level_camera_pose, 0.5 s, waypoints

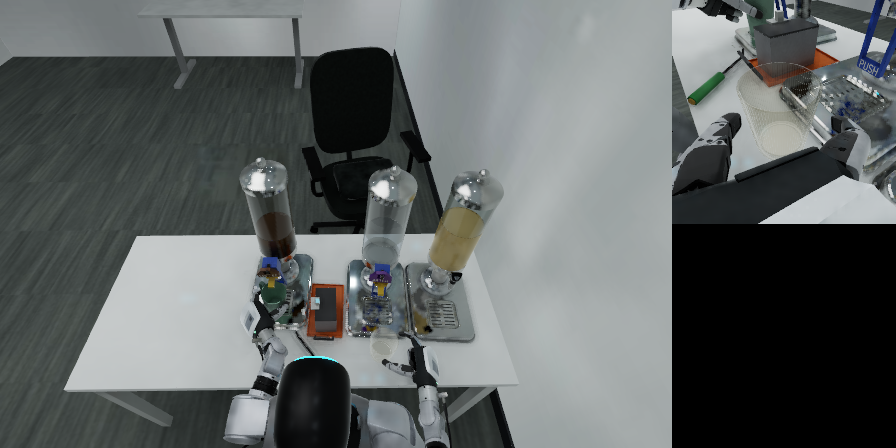R 185 1030 378, -79 35 51, 54 0 84, 90, tips 12 82 174, 11 193 177, -1 112 104, -22 117 102, -41 127 102. L -203 1018 541, 49 31 82, -85 -3 52, 80, tips 13 90 167, 18 190 178, 17 112 102, 38 117 97, 57 126 94. Camera 1108, 0 76 65, 100 0 0
R546758345421535551554500584090t500500500i500500500m500500500r500500500l500500500 L449755385549531582415497552080t500500500i500500500m500500500r500500500l500500500

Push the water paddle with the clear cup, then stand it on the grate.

R541760348421535550553500585096t500501500i500499500 L449755385549531582415497552034i500499500
